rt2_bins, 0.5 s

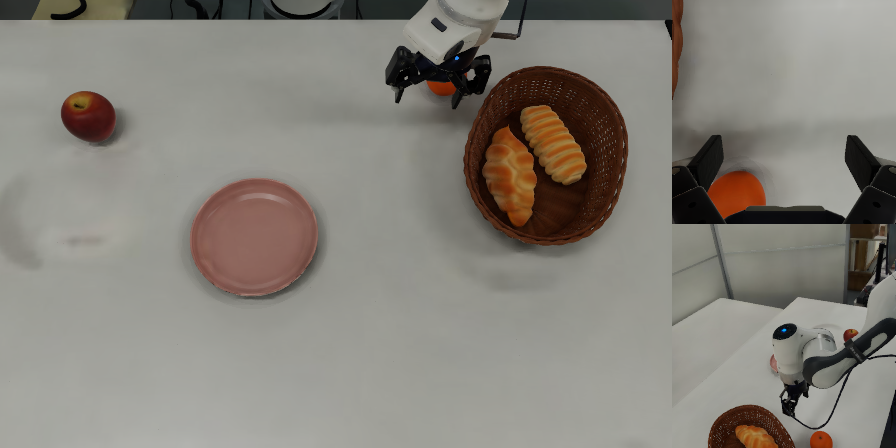R 466 252 90, -1 -9 -100, 2 -100 9, 89. Camera 997 120 751, -42 0 -91, -6 100 3

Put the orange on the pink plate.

0 92 149 126 136 128 127 1
